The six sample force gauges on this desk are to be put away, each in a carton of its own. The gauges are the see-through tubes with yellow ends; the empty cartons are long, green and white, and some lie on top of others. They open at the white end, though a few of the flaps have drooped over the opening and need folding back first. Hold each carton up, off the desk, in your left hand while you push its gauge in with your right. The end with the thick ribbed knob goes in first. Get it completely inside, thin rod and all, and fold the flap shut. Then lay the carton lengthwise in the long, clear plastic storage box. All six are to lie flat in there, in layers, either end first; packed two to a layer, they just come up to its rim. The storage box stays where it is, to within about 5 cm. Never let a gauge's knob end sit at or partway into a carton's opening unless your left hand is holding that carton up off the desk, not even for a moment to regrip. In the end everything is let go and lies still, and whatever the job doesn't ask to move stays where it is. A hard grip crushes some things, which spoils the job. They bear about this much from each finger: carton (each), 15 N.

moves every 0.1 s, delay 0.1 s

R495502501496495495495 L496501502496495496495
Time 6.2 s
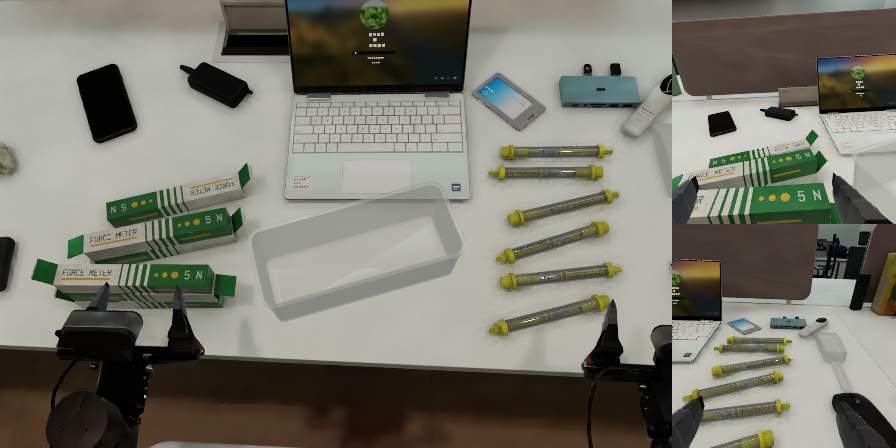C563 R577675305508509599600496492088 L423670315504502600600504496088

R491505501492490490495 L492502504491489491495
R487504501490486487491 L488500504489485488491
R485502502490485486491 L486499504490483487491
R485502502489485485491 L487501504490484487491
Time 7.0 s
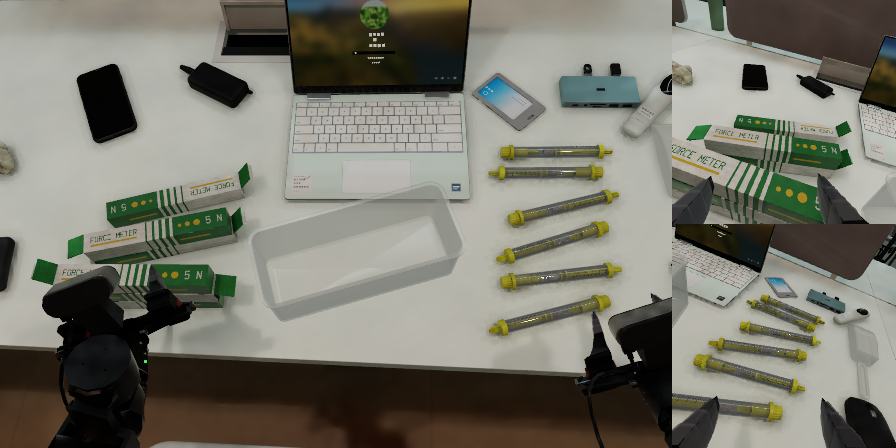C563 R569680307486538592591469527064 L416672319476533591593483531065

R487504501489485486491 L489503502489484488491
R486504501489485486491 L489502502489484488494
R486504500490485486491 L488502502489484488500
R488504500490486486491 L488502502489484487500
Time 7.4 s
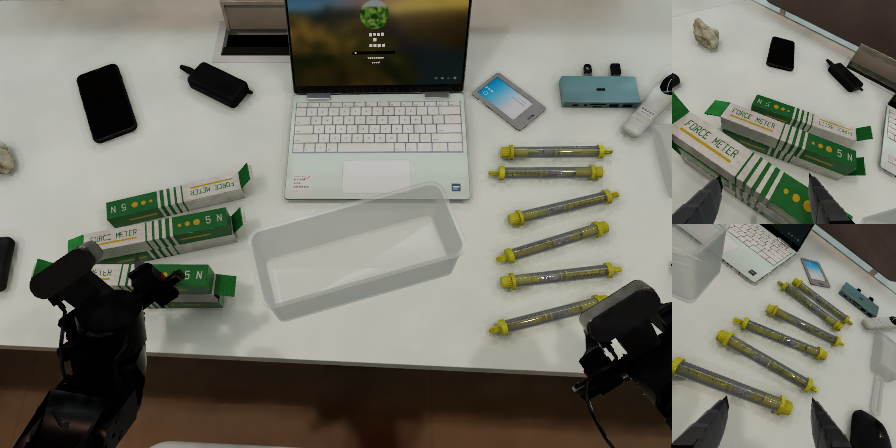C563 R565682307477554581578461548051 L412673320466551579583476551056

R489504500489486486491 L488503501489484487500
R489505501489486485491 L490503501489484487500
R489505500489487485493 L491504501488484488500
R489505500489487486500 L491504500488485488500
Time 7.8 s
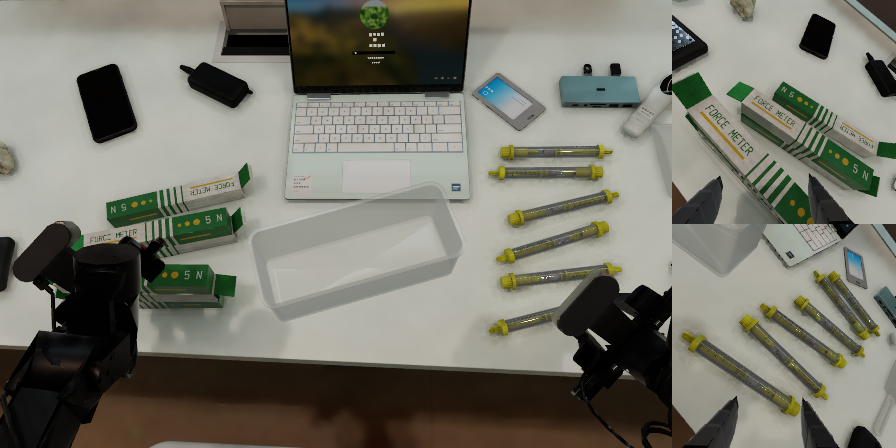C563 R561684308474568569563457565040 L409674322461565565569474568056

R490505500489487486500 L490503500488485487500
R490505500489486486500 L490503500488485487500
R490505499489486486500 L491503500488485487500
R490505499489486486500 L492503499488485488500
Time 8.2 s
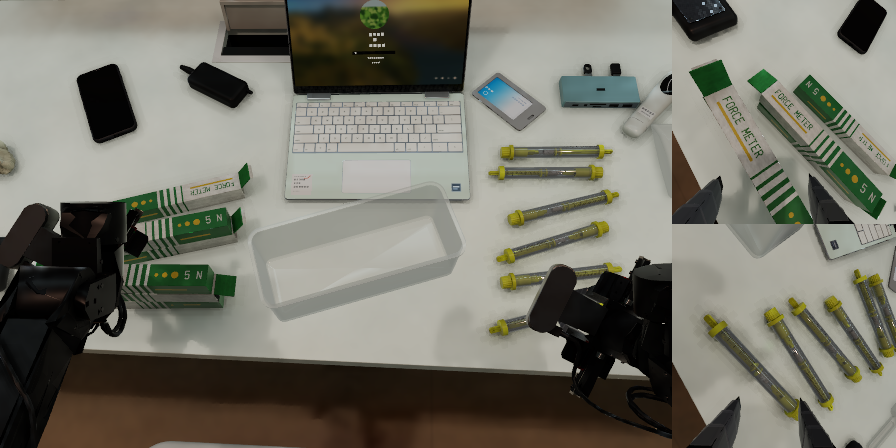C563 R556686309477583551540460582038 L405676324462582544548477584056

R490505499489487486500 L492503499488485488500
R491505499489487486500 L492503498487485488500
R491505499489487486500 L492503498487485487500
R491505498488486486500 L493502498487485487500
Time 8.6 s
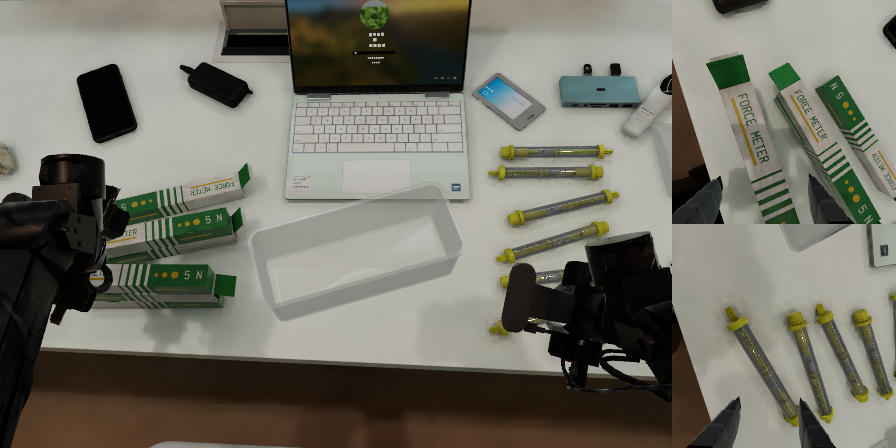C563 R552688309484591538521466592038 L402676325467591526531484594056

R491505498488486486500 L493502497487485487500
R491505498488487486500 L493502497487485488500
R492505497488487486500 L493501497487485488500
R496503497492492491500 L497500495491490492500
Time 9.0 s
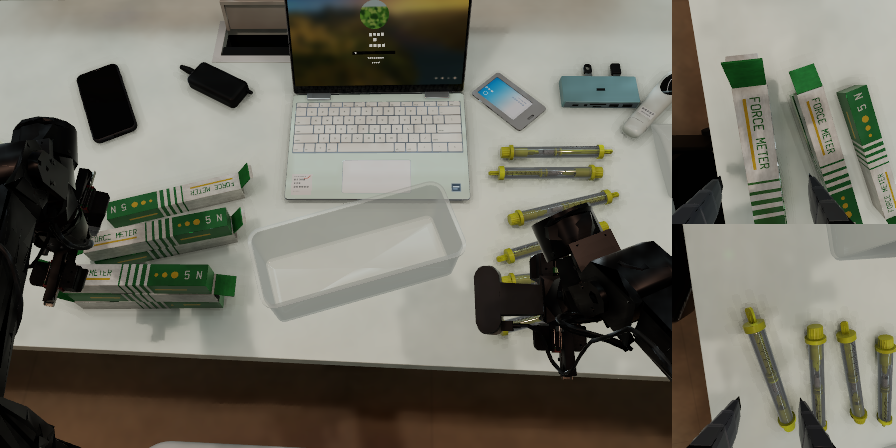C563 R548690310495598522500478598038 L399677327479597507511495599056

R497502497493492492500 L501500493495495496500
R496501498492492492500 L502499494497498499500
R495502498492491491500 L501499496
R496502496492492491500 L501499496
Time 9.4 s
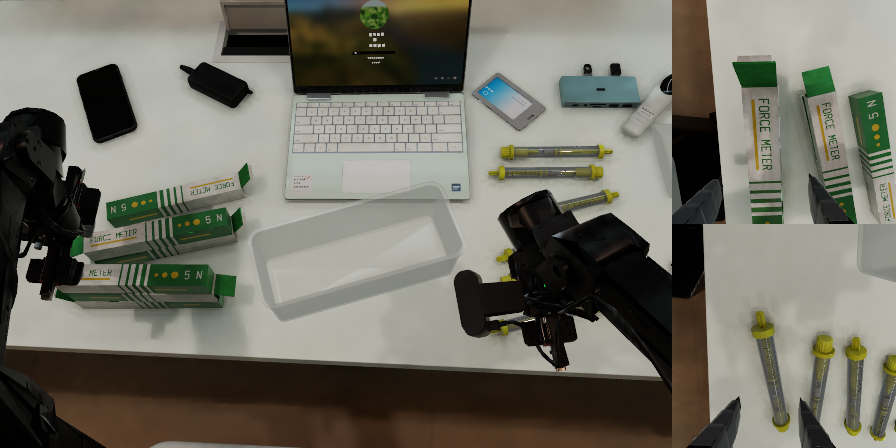C563 R545691310504599511486490598038 L398678326483599500504500600056

R496502497492492491500 L500498495
R496502497491492491500 L500499497
R498501497493494493500 L500499498
R501499496496497496500
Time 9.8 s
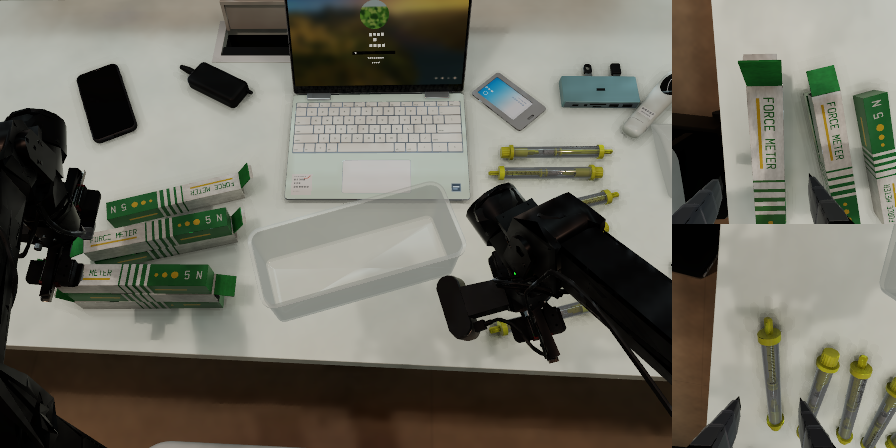C563 R543692311512599504477499597038 L398678325483599499504502600056

R502498496
R502498497
R502498497
R502498497
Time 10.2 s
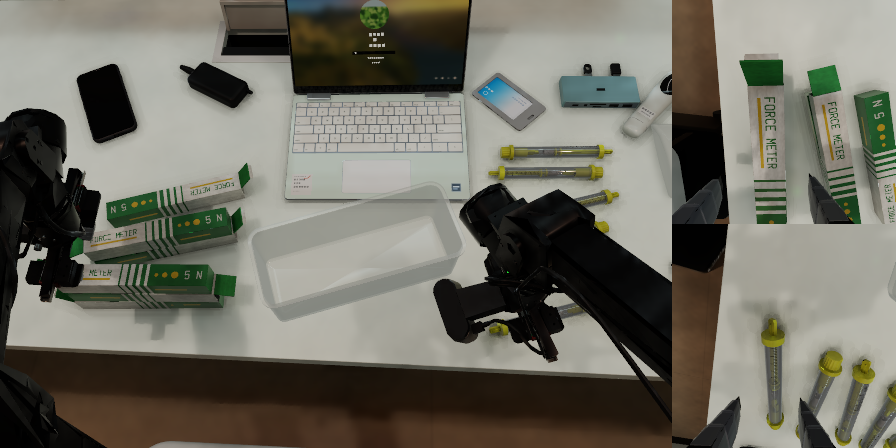C563 R543692310514599503475501597038 L398678325483599499504502600056

R501499498
hold
hold
hold
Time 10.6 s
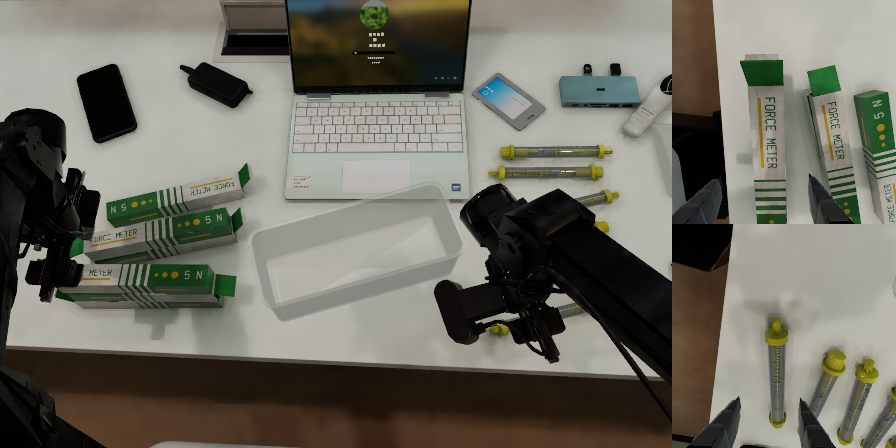C563 R543692310514599502475502597038 L398677325483599499504502600056

R501515501500499500495 L498513500500500500495
R503529502500498500495 L496526499501500500495
R502527503 L497523500501500500492
R502526505501498500494 L496520503502500500491
R502530505501498501495 L496523503501501500493
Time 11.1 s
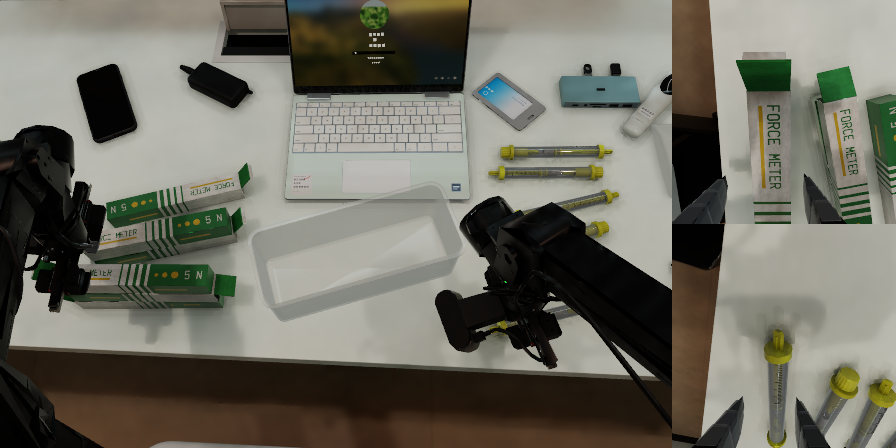C563 R544700310515599501473503596033 L398685324483599499503502600047

R504531503 L495526502
R502526504 L496523502
R500514503501500501495 L497515502501500500495
R500507502501500500495 L499507502501500499495
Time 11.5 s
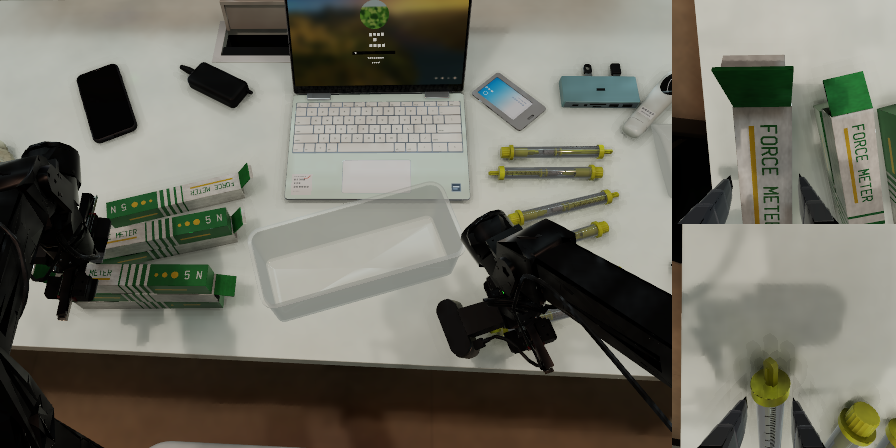C563 R545710310515599502472502596028 L396692324483598499504501600042

R500502501501501500491 L499503502500500499491
R500502500500501500491 L500503501500501499491
R500502499500500500491 L501502500500501499491
R500502499500500500491 L501502501500501499491
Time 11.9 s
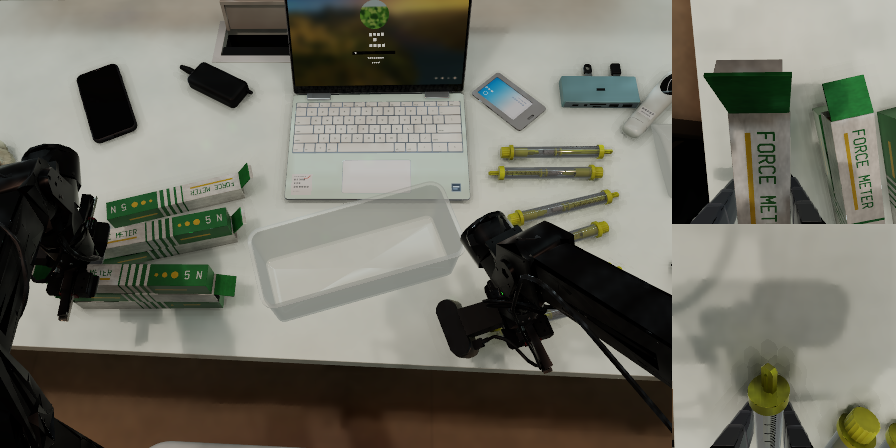C563 R545710311514599503472502596018 L396693325483598500504501600032

R500502499500500500495 L501502500500500499495
R500502500500500500495 L501502500500500499495
R500484500500500501495 L501486500500500496495
R501466500501500501506 L502471500500500492506
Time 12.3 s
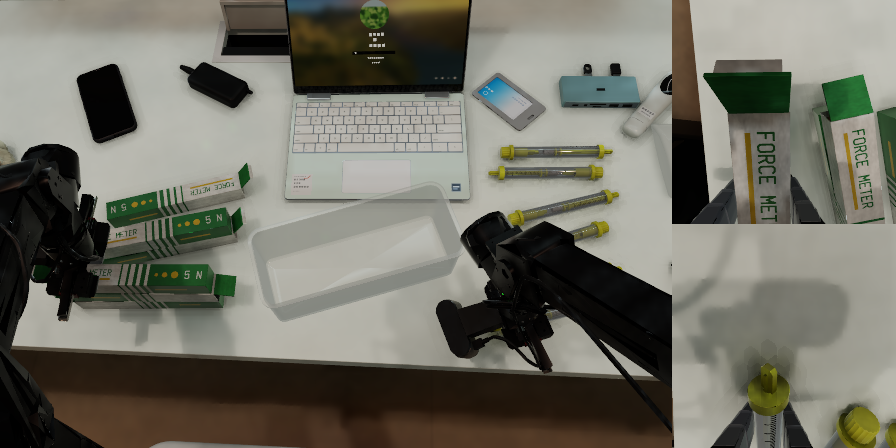C563 R545710311515599503472501596018 L396692325484599500504501600032

R501454500504501501500 L501468499499500491500
R503455499506501501500 L502476496498501490500
R504458498506501501500 L503481496498501489500
R503469499505501501500 L503485497498500492500
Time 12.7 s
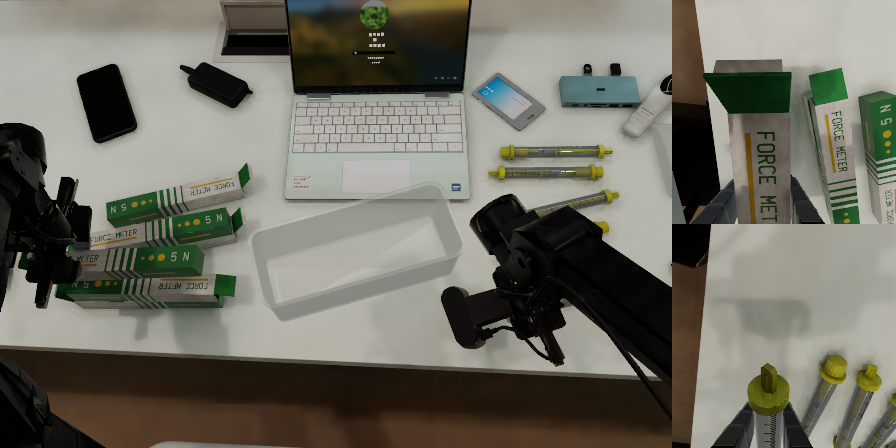C563 R546696311513599508472496596018 L396682326495600500504500600032

R503469500506501501500 L502492497498514496500
R504465500508502501500 L502498497498527498500
R504457501510502501500 L501499498499535499500
R504468500507501501500 L500498499500527500500
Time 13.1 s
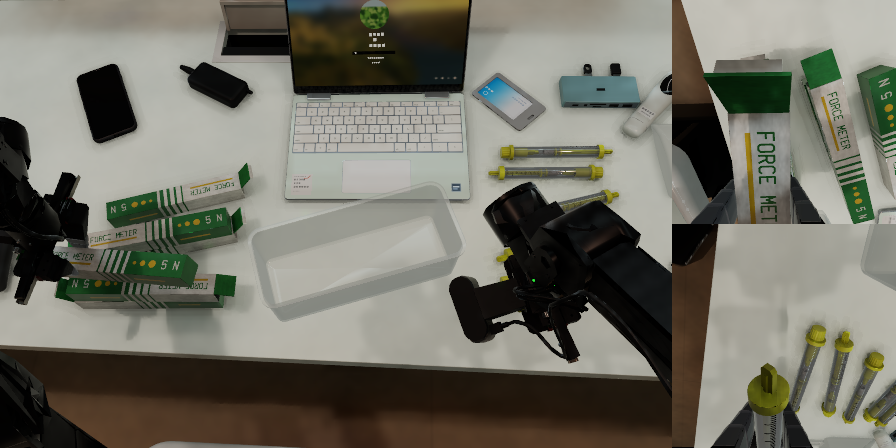C563 R546684311511598517474487596018 L397680325501600499523501597032

R504469500507501501500 L500498499500534500500
R504464500508501501500 L500498499500544500500
R503468501508501501500 L500498499500537500500
R502483500506523507500 L500498499500541501500
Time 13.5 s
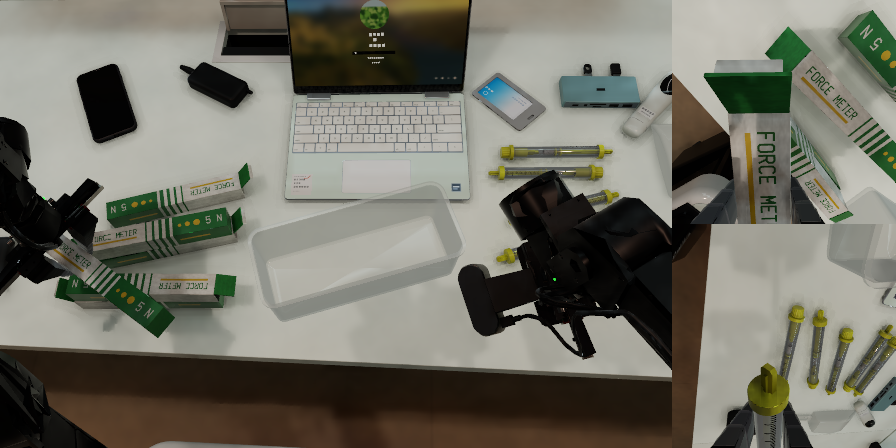C563 R547672311509596526475477594018 L396680325501600499563500578032

R502495499504544513500 L500498499500550501500
R501496501505558517500 L500498499500559501500
R500496501506561518500 L500498499500561501500
R500497501506562519500 L500498500500561501500
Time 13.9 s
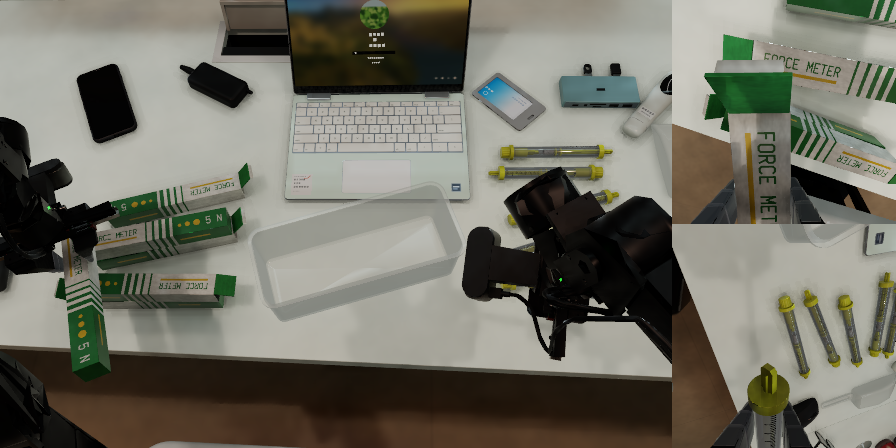C563 R547670311509596527527472592018 L396680325501600499596499527032

R500497501506563519500 L500498499500562501500
R500497501506563519500 L500498499500562500500
R500497501507563519500 L500498499500562500500
R501496501506556517500 L515496499501545500500
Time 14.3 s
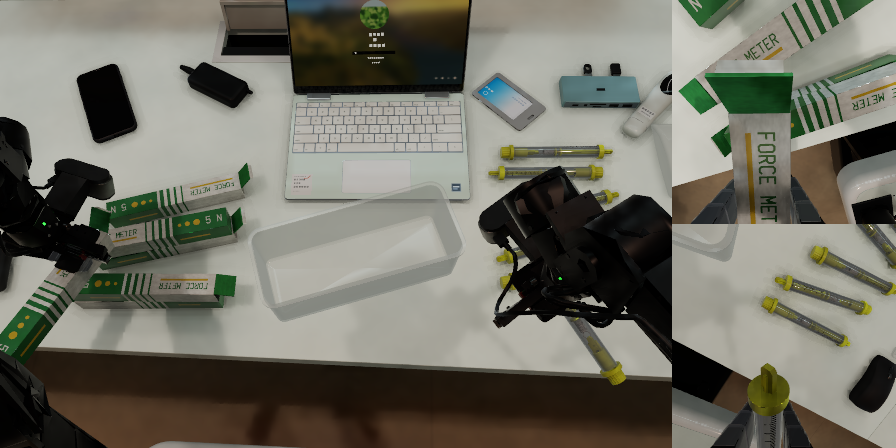C563 R547670311509596526587480544018 L396680325501600499589499454032

R501496501505548515500 L531495498501528499500
R501496501505544513500 L540493498501517498500
R500496501505541513500 L540493497501513497500
R501496501505540512500 L540494496501511497500
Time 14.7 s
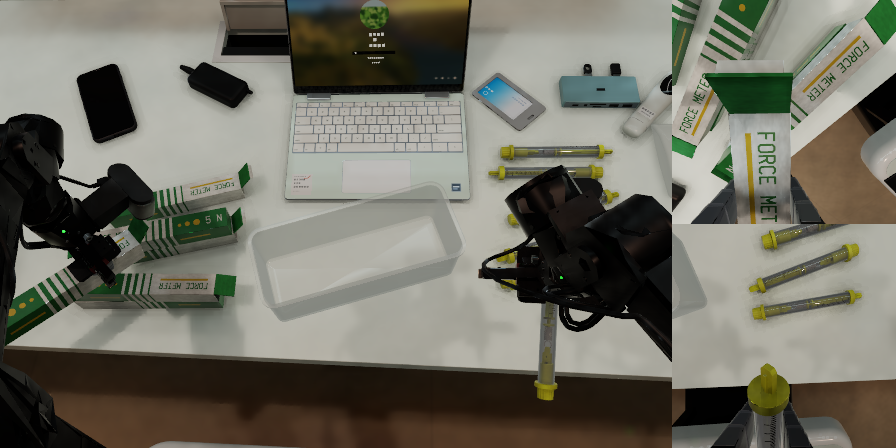C563 R547670311509596526599495486018 L407679325502600500566498425032

R501496501505540512500 L541494496501511497500
R501497501504529509500 L529495497501508497500
R499497502506516508500 L528495496501507497500
R497497503509508508500 L532494496501509498500
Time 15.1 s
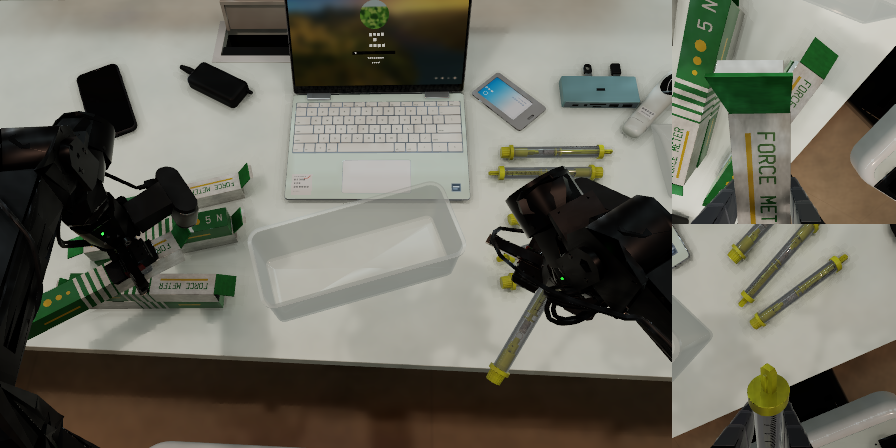C563 R547670311508596527585507449018 L420678324505600500554498416032

R496496505511506509500 L541493496501511497500
R496496505509504507500 L529495497500507497500
R495496505509504507500 L528494497501507498500
R495496505510504508500 L533493497501509498500
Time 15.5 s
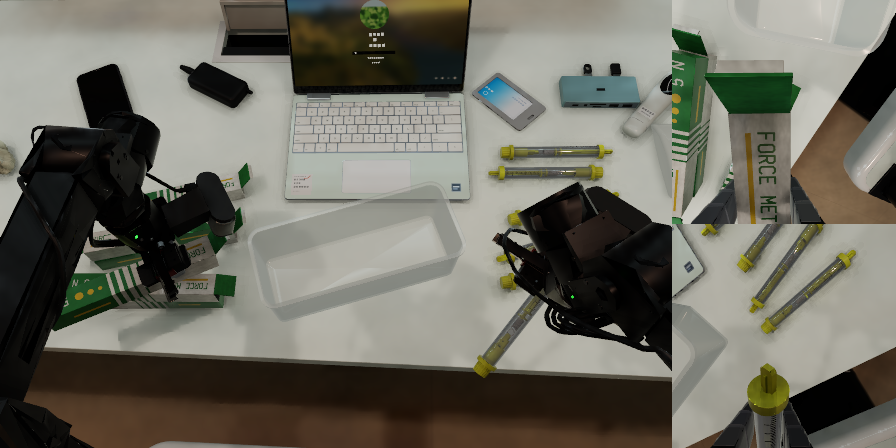C563 R547671311503593536581519444018 L432677323508600500543497410032

R495495506512505510500 L540493497501511497500
R495495506510503508500 L528495498501507497500
R495495506510503508500 L528496497500507498500
R494495506510504508500 L533494498501509498500
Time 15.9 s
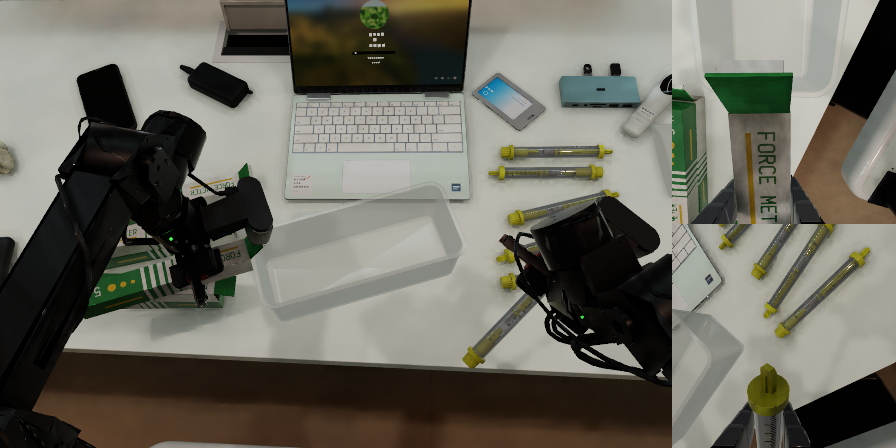C563 R546671312497589545576532443018 L444675322510599501531497405032

R494494506512505509500 L540494497501511497500
R495494506510504507500 L528496497500507498500
R496493506510504507500 L528496497500507498500
R496493507511505508500 L533495498500509498500
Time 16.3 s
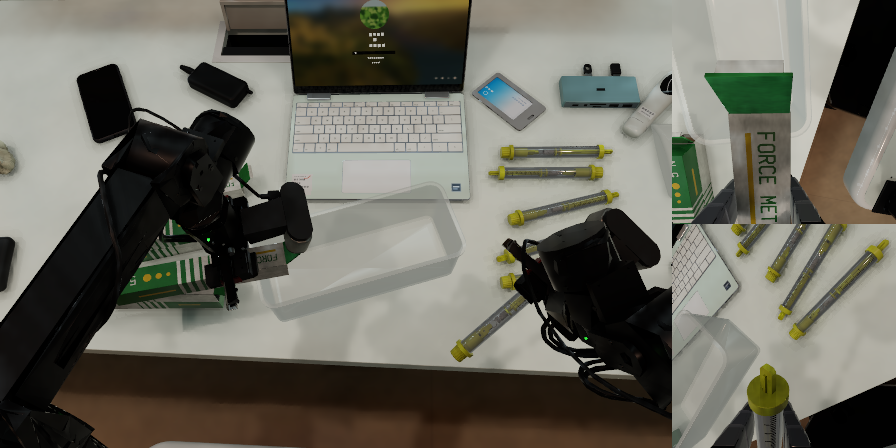C563 R544671312491584554570544444018 L456674321512599500519498402032

R496493507512505509500 L540494497501511497500
R497493507510504507500 L528495496500507497500
R496492507511504508500 L527495496500507497500
R496493507512505508500 L529495498500508498500
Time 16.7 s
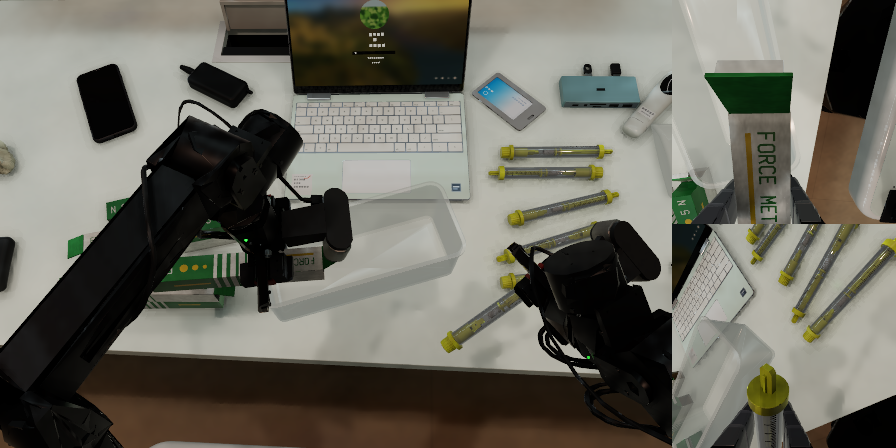C563 R543672313486576564563556447018 L468672320515599500506499400032

R496492507512505508500 L531496497500509498500
R497491507510504507500 L525496496500507498500
R496491507513506510500 L513496497500504498500
R494491507516507513500 L505497498
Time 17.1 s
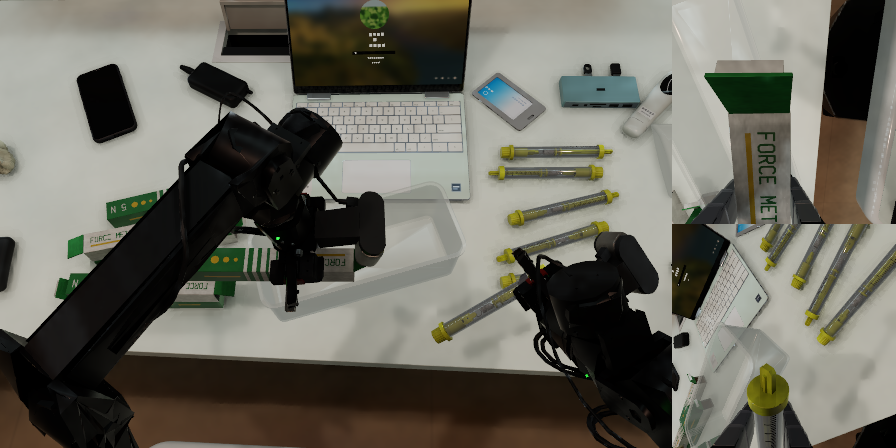C563 R542672313484569571557565450018 L477672319516599499497500400032

R493490508519508515500 L502498498
R493488510520508516500 L502498498
R493487509520509517500 L502498498
R493486509520509517500 L502498498
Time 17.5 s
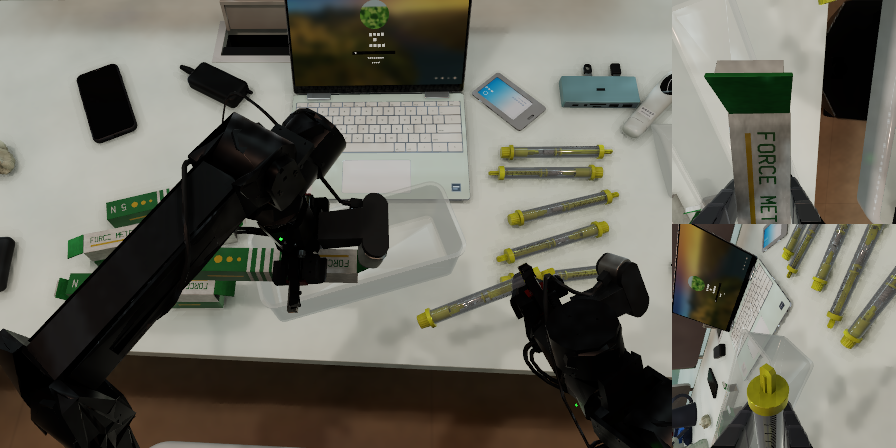C563 R540674314481551584542581460018 L478672319517599499496500400032

R494485508520509517500 L501498499
R495485508520509517500 L500498499
R495485507520508517500
R495485506520508518500
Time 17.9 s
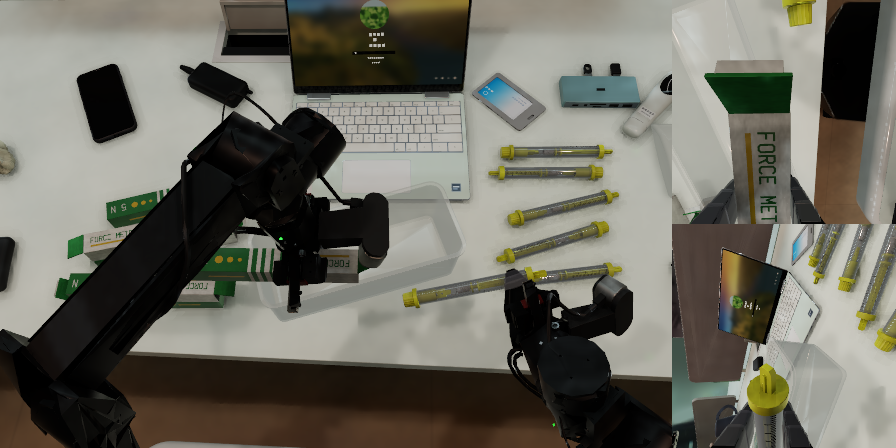C563 R537674315482530594525594475018 L478672319517598499496499400032

R495483506521508519500
R495482505521509519500
R498481504515506514500
R501481502509503509500
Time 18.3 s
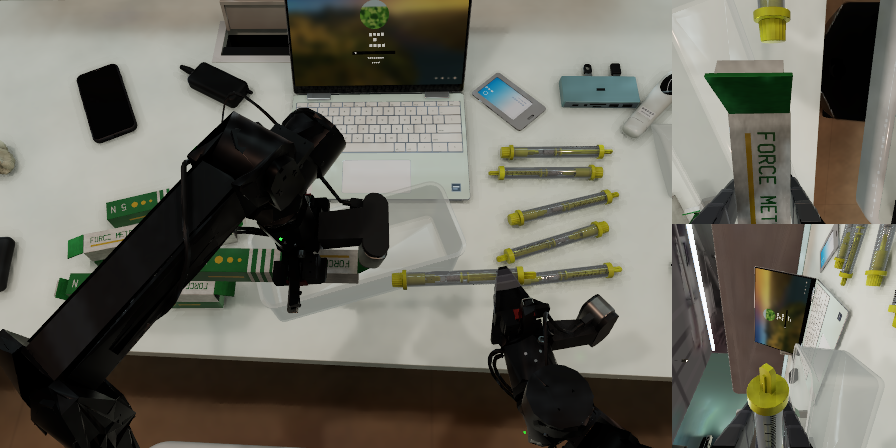C563 R535674317487508599508599494018 L478671319517598498496499400032

R501487501505501504500
R501493501503501502500
R501494501
R501494501
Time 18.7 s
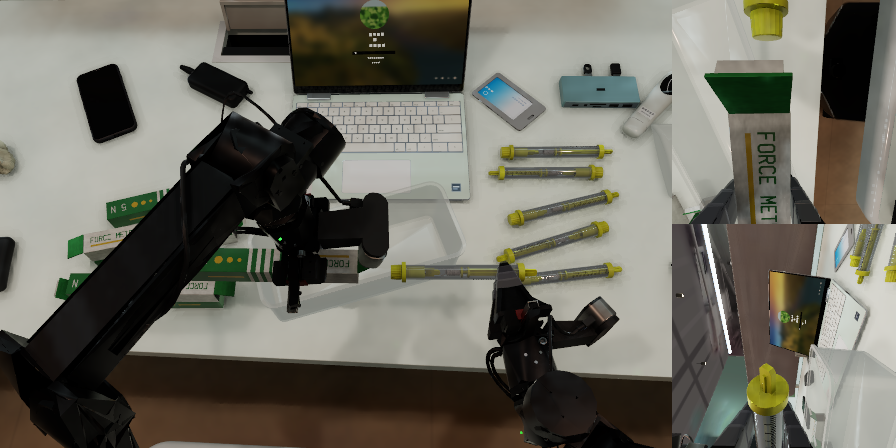C563 R535672317488502599504600498018 L478671319517598499496499400032

R500495501
R500496501
R500498501
hold
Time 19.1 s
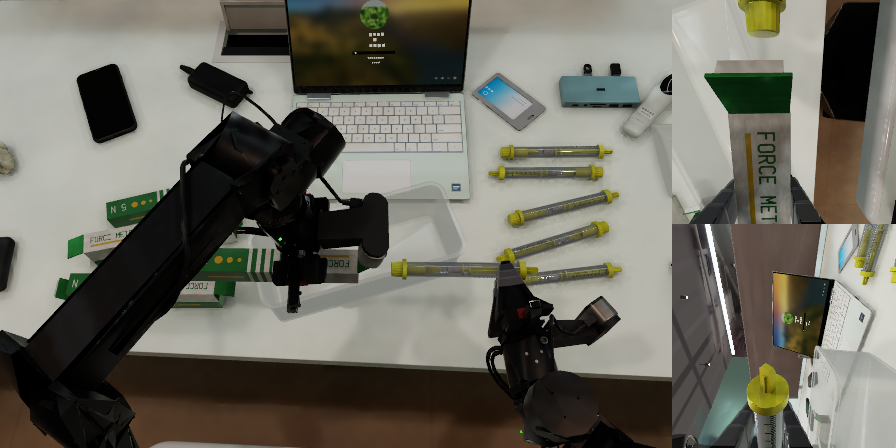C563 R535671317488501599503600500018 L478671319517598499496499400032

hold
hold
hold
R491500500500501500490
R482501500
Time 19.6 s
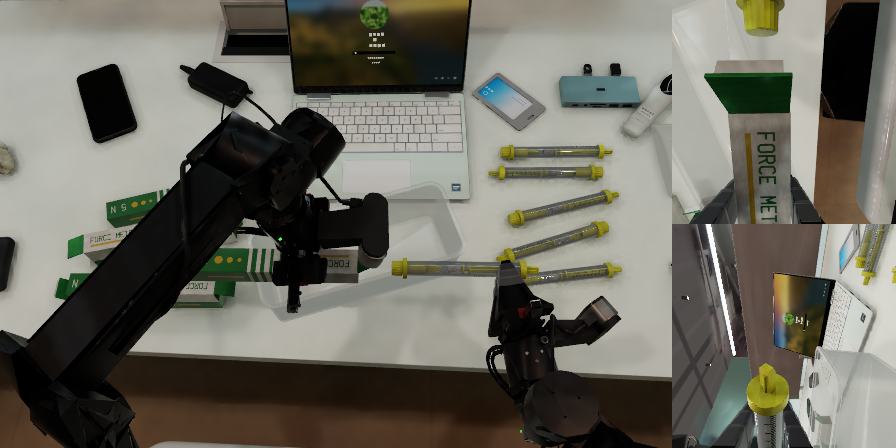C563 R534671317489500599503600500018 L478671319517598499496499400032

R480500500
R484500500
R486500500
R486500499
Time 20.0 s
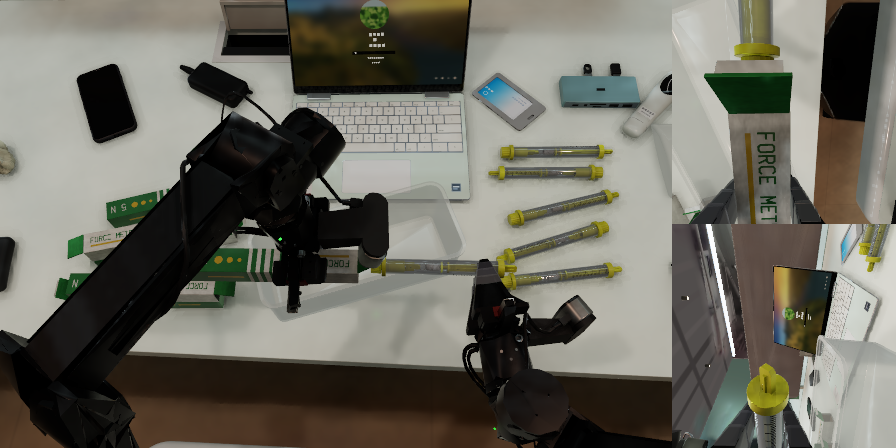C563 R528671318490500599503600500018 L478671319517598499496499400032

R486500499
R487500499
R487500500
R487500500
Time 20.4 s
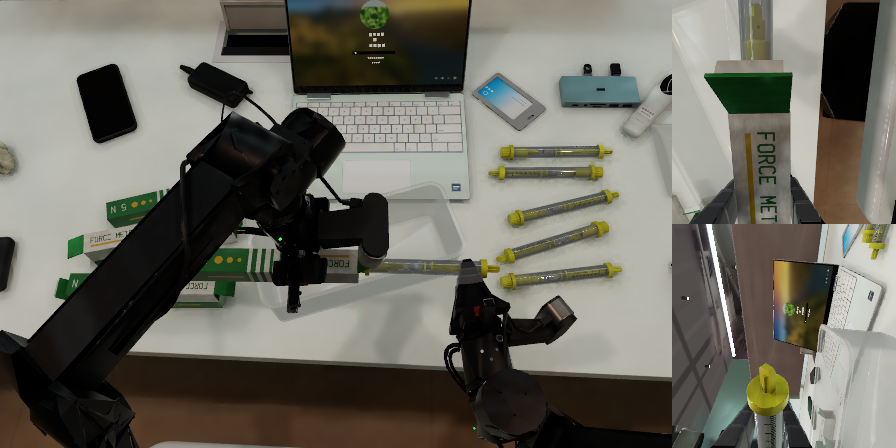C563 R523671318490500600503600500018 L478671319517598499496499400032

R477501500
R468501499
R462501499
R463501499
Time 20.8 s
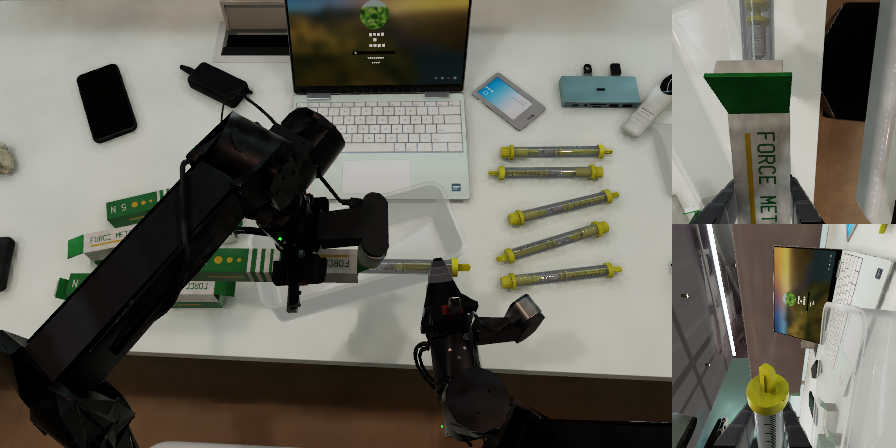C563 R513671319490500599503600500017 L478671319517598499496499400032

R470501500
R470502500
R470502500
R476503499
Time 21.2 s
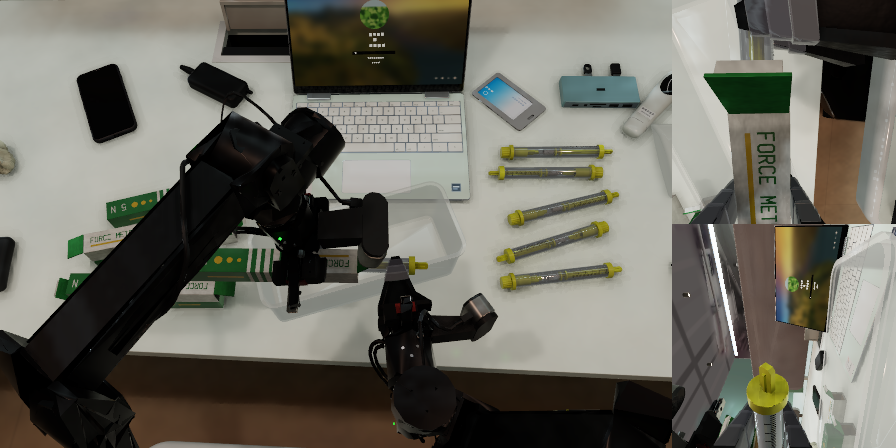C563 R500670319490499600501600501017 L478671319517598499496499400032

R490503499499500499515
R498503499499500499515
R500502499499500499511
R499502499
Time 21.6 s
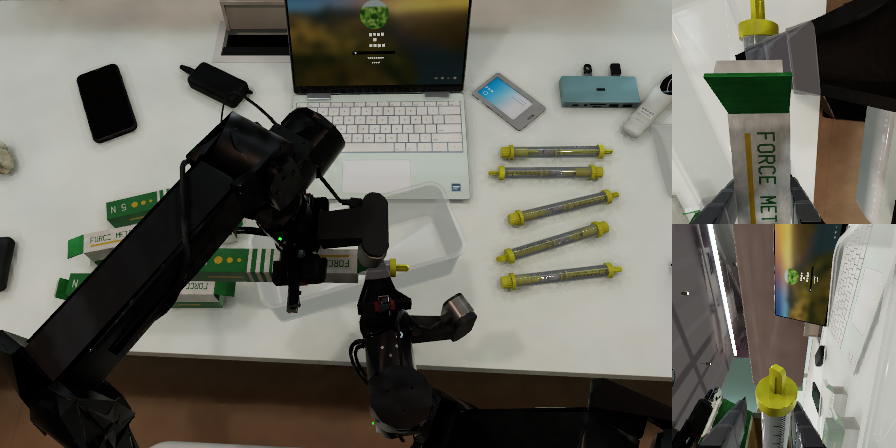C563 R496670320490499600502600501030 L478671319517598499496499400032

R499502499
R499502499
hold
R506503498500496500500
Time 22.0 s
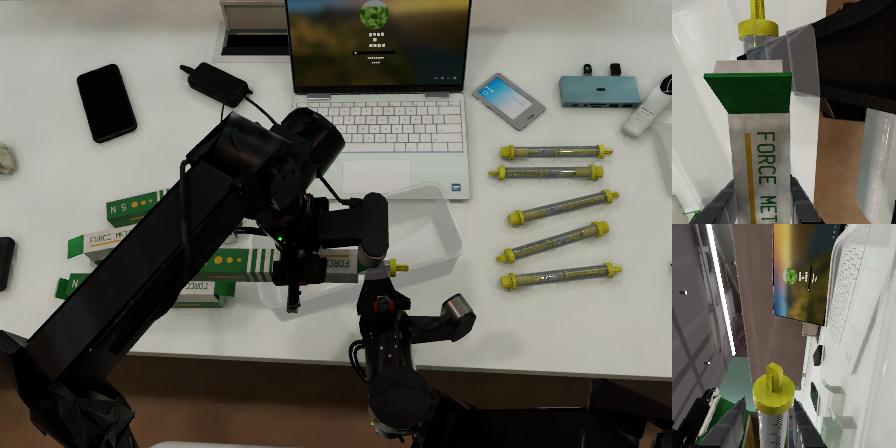C563 R496671320490500600503600500031 L478671319517598499496499400032

R513504497500491500500
R510501498500492501500
R504498499500488502500
R500499497500482501500
